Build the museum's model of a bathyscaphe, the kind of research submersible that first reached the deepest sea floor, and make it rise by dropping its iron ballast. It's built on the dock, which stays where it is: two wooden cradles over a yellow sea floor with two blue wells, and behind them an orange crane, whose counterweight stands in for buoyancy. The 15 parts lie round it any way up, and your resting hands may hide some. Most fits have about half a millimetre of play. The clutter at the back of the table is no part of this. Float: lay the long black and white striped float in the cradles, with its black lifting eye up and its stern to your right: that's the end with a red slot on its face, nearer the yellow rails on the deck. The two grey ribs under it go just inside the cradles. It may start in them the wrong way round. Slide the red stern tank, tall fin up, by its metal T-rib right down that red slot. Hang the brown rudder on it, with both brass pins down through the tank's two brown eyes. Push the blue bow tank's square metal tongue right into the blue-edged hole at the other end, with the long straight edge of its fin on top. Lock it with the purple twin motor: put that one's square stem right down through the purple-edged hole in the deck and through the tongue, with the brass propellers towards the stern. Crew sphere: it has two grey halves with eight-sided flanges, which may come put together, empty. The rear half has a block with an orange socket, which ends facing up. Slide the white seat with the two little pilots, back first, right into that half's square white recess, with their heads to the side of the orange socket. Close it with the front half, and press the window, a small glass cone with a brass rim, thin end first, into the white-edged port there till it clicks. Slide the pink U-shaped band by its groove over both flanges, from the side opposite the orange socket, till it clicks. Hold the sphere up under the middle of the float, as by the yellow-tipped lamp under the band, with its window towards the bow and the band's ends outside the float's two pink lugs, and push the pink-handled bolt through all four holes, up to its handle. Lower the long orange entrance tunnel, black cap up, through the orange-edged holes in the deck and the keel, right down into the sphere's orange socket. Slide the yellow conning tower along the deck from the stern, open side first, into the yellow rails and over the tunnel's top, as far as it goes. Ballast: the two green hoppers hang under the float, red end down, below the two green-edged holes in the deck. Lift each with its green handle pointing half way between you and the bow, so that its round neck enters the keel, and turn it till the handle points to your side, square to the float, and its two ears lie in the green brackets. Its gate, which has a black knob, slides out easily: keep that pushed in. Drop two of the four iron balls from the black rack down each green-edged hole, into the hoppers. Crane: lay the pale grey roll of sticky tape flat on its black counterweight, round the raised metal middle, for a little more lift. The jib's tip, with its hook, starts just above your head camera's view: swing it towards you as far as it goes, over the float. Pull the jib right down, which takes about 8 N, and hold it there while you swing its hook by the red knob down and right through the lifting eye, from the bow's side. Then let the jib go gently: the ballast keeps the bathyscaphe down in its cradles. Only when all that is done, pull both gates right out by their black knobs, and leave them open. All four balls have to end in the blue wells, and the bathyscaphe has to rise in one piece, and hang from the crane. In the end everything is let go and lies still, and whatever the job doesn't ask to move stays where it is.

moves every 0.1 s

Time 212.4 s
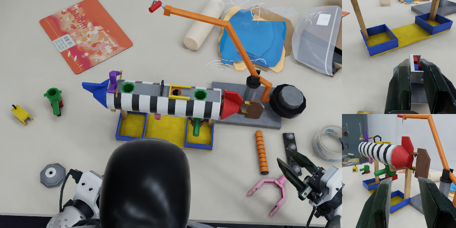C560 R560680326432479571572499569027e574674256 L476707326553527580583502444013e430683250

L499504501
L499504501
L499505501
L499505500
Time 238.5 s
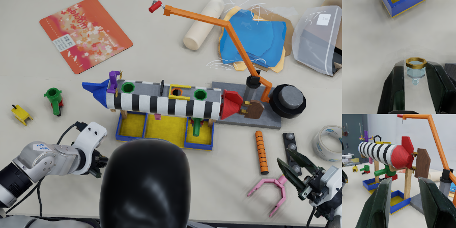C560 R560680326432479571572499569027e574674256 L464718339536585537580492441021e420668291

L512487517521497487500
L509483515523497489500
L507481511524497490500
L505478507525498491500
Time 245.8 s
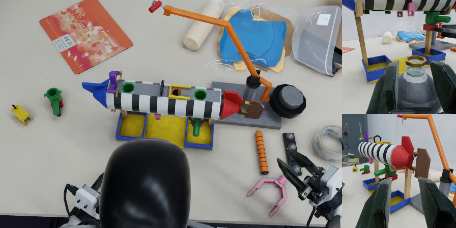C560 R560680326432479571572499569027e574673256 L477704326556487582583502444033e432690254

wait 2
R496502498501499493500 L492501489
R492505497502497485500 L485501479
R490507496503496480500 L483486483499495503500
R490507496503496479500 L486470495498490505500
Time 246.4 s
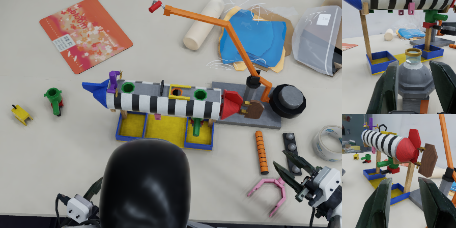C560 R558682325428489568569487571027e575672256 L473702320553490584585502447033e431685251

R493505496502497485500 L493468501499491505500
R493504496502496486500 L493477517497493506500
R494505496502496486500 L490486531495494507500
R494506496502496485500 L488490536492494506500
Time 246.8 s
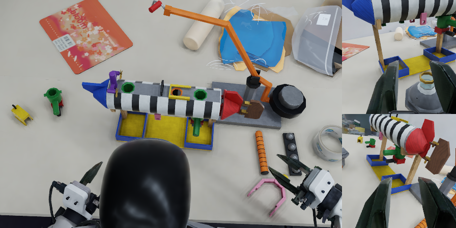C560 R556685323424502565562475574027e575669256 L471694327547498588588507453033e426677252

R494506496502497486500 L478492531493498503500
R494507495502496485500 L470494526494501500500
R494507494502496485500 L463493526496503498500
R495508494502495485500 L459489518499504495500
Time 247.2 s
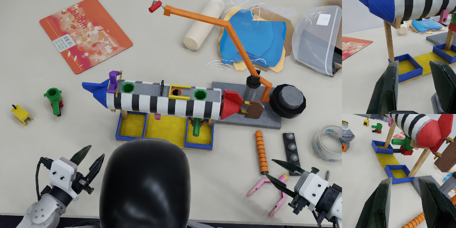C560 R554687322422513562555465576027e576667255 L464693334550505586586505450033e421672258

R496508493501495486500 L456485510502506493500e497492502
R496509493501495486500 L454482505504507493500e499496500
R497510492501494486500 L454479501507507493500
R498512491502493485500 L455478498508508493500
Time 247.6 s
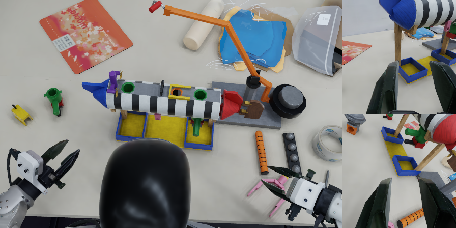C560 R553691319422526557543456579027e576665254 L451689335560500580580498440033e420670259

R499512491502494486500 L457477496509507494500
R501517488501492486500 L457476495512507495500
R502521486501490486500 L457474494514508495500
R503518488501492489500 L466480496511505496500
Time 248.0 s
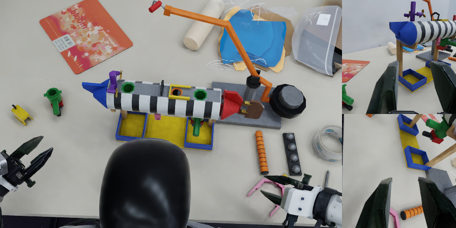C560 R553696315422539549526449582027e576666254 L439682333570485570571500429033e420673262

R504521488502489490540 L478489498505501498500
R506526487503486489540 L489494499
R507529490504485486540 L492494501502498500500
R507529491504487485521 L493494502502497501500
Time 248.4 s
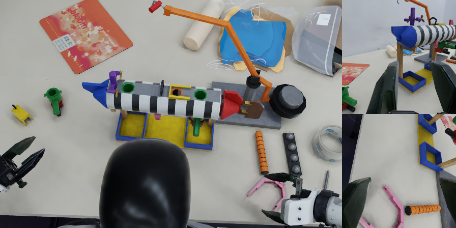C560 R555704312421548539505442582073e576671258 L435681332572482567568501427033e420674264

R506524497504489483508 L493495502502497501500
R505520500504491481500 L493494502502498501500
R504515503504493479500 L495495502
R503510506504494479500 L497497502
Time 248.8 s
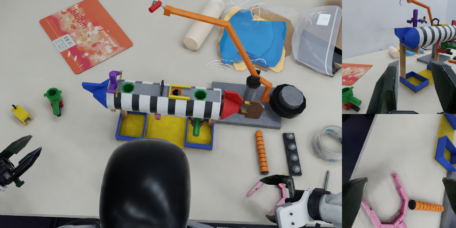C560 R557712312431565532479440577081e575674260 L434680332571481568570502428033e420674264

R503508508503495478500 L499498501
R504507508502496478500
R504505508502497478500
R505505507502498478500
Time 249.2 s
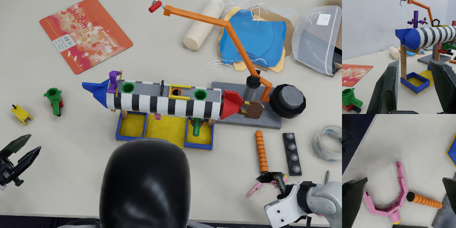C560 R559714314449581530459447574081e576673260 L433679333570481568570503429033e420674264

R505504507501498478500
R505503507501498478500
R506503505499498477500
R506502505499498477500
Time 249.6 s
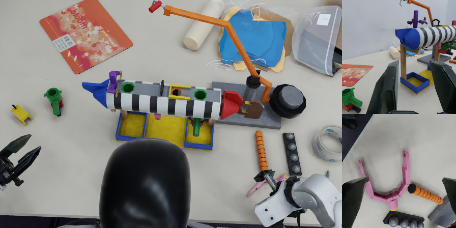C560 R561715316472592528444461573081e576672260 L433679333571481568570502429033e420674264

R506501505499499477500
R506502504498499477500
R506502504498499477500e507484513
R507503503497498478500e507480516
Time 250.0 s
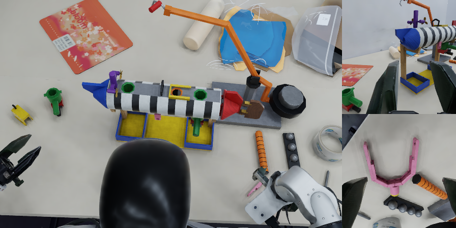C560 R564715317498597525433480572081e578669264 L433679333571481568570502429033e420674264

R507503502497499479500
R506503502497499479500
R505502500498500486500
R503503498498501493500e502491507
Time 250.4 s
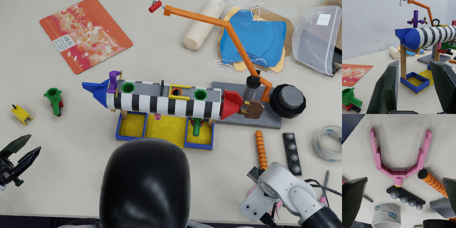C560 R565715318518596522429497570081e579665269 L433679333571481568570502429033e420674264

R502502498e501493502
hold
hold
hold
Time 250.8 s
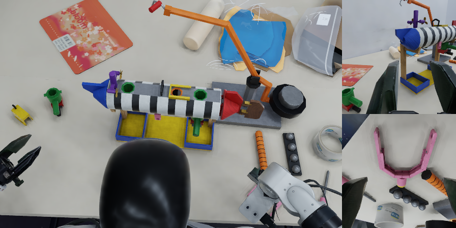C560 R566715318520596521430499571081e580664270 L433679333571481568570502429033e420674264

hold
hold
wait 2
R502506503
R503513505
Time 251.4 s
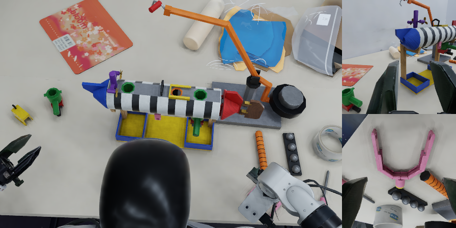C560 R566716318519596522430498571081e580664271 L433679333571481568570502429033e420674264

R506518505
R506519503e500500506
R505513501e500497504
R505511501
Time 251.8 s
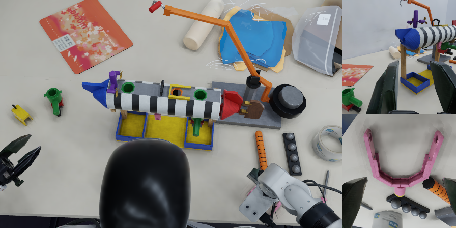C560 R567721320519596521430498571081e579665272 L433679333571481568570502429033e420674264

R504510502
R504510502
R503507500
R503506501
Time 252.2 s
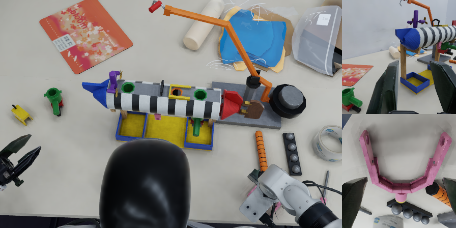C560 R568724320519596521430498571081e579666273 L433679333571481568570502429033e420674264

R502507502
R502508502
R503507501
R503504500
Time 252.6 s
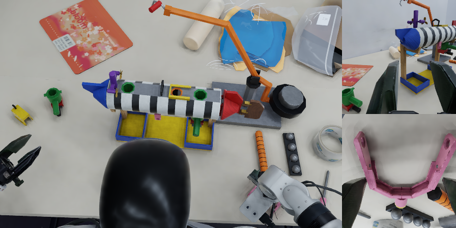C560 R568726321519596521430498571081e579668273 L433679333571481568570502429033e420674264

R502502500
hold
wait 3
R500500500500500500492
R500500500500500500492
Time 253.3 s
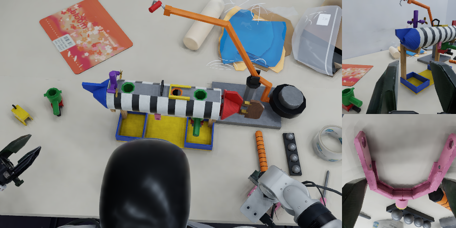C560 R569727321519596521430498571076e579668273 L433679333571481568570502429033e420674264

R500500500500500500484
R500500500500500500484
R500500500500500500484
R500500500500500500492
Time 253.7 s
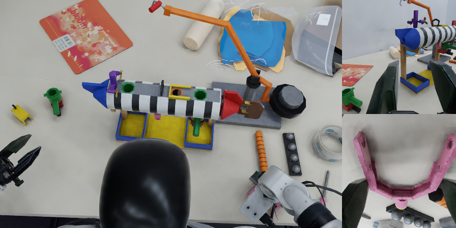C560 R569727321519596521430498571073e579668273 L433679333571481568570502429033e420674264

R500500500500500500492
R500500500500500500492
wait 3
R499488500
R497475500
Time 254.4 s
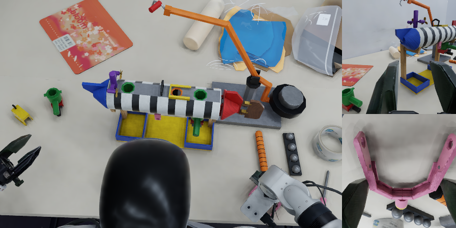C560 R569725321520596521430499571073e579667273 L433679333571481568570502429033e420674264

R487470501499499508490
R478471504499500516490
R471476504498499521490
R468478505499499523490
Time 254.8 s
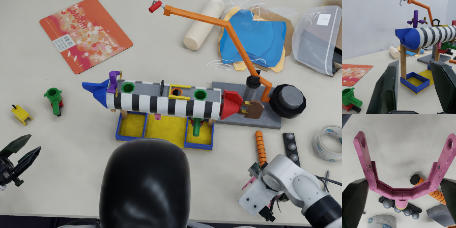C560 R563717321506598520430490571073e580662273 L433679333571481568570502429033e420674264

R467479504498499523490
R467479504498500523490
R466479503498500523490
R467480503498500523490
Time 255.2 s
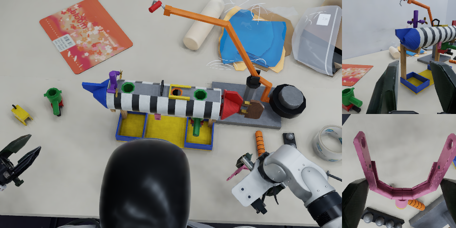C560 R552710323480596518435473571073e580662274 L433679333571481568570502429033e420674264

R467479503498500523490
R467479502497499524490
R467480501496499524490e499502507
R467480501496499524490e499504507
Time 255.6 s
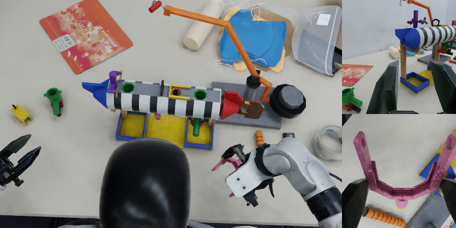C560 R539703325451586516445456571073e579665277 L433679333571481568570502429033e420674264

R467480502497500523490
R466479502497500524490
R467479502497500524490
R467479502496499524490
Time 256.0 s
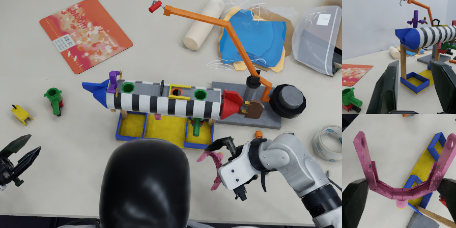C560 R527696326429569514459443571073e579668280 L433679333571481568570502429033e420674264

R468479502496499523490
R469479502496500523490
R469479502496500523490
R468478502497499523490
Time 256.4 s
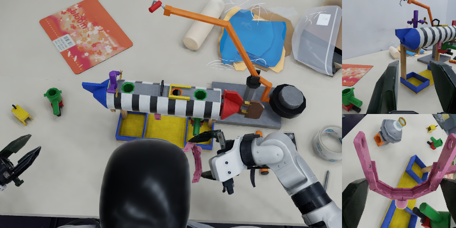C560 R517690327415551513473437573073e577674282 L433679333571481568570502429033e420674264

R468477502497499523490
R468478501497499523490
R469478501497499523490
R469478501497498523490
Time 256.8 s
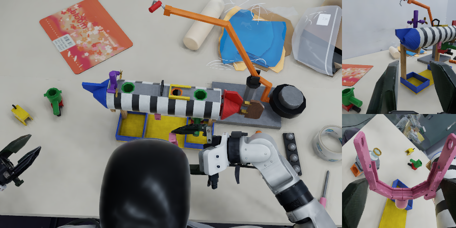C560 R504682329403522512494433574073e572682287 L433679333571481568570502429033e420674264

R469477501497498523490
R470478502497499522490
R470479502497499522490
R470479502498499521490
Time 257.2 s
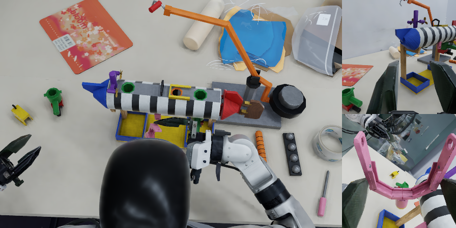C560 R494675330401498511510436576073e565689290 L433679333571481568570502429033e420674264

R480486500499498514490
R491494499500499506490
R497498498
R498496497
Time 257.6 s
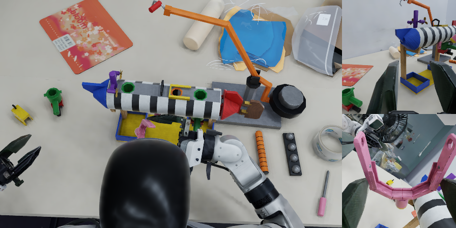C560 R489673331402487512517438577073e561692292 L433679333571481568570502429033e420674264

R498496497
R498496496
R498497497
R499497498
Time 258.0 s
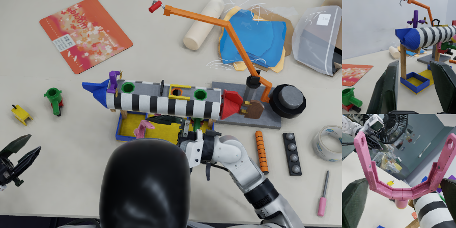C560 R489672331401487511517438576073e561692292 L433679333571481568570502429033e420674264

R499498499
hold
hold
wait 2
L515501500505497503500
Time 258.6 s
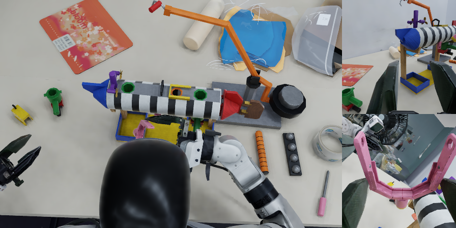C560 R489672330402486510517438576073e561692292 L434679333570481569571503429033e420674264

L530501500509495507500
L537501498511496509500
L540500498512496510500
L541500498513496510500
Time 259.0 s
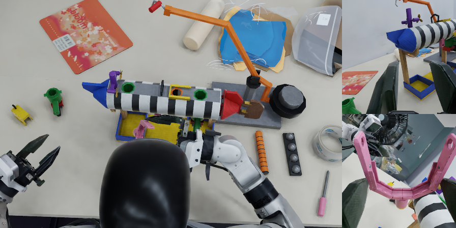C560 R489672330402486510517438577073e561692292 L445680333567480572574519436033e421676261

L540500497512497510500
L540500497512496510500
L543500497513496510500
L541500496512497509500
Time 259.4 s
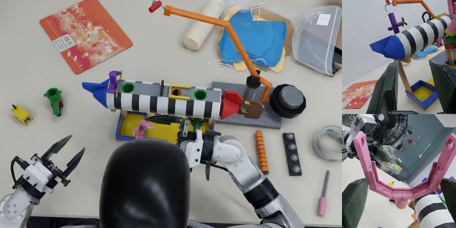C560 R489672330402486510517438577073e561692292 L456681333565478573575534444033e423679259

L542501496511497510500
L541502497510496509500
L539501497510496509500
L527501497507498506500
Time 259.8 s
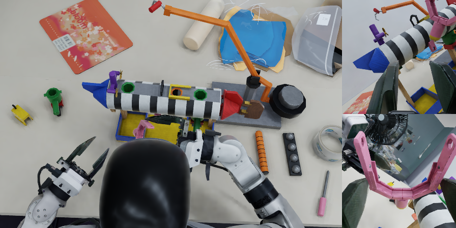C560 R489672330402486510517438577073e561692292 L470681333563476574573551455033e428686258

L523500497506499505500e511514498
L521499497505499503500
L521499497505499503500
L520499497505500503500
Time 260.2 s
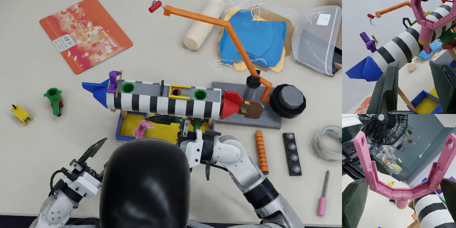C560 R489672330402486510517438577073e561692292 L475682333562475574571557459033e431690257

L517498497504500502500
L515498497503500501500
L514497497503500501500
L514497497503500501500
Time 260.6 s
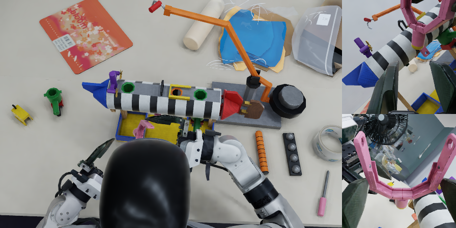C560 R489672330402486510517438577073e561692292 L479683333562475575569562463033e433692257

L514497497503500501500
L512497497503501500500
L508496497
L506496497
